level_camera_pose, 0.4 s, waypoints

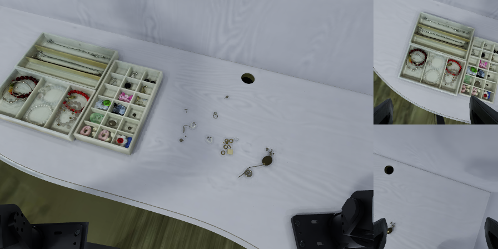R 372 261 327, 0 89 46, 100 -2 5, 98. L -341 263 300, 0 88 48, 100 -1 2, 77. Camera 567, 3 89 46, 100 -3 0
R593565332500589546600498505098 L415566325500588548600499502077

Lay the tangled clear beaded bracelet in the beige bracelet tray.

done
